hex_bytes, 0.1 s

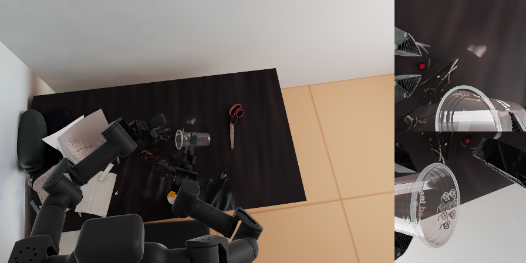R -26 1289 373, 12 35 93, 33 -90 30, 76. L -152 1330 400, 47 86 18, 36 0 -93, 29. Camera 1386, 0 95 30, 100 0 0

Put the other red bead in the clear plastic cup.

80080080080080080053781780A8AD800800800B93
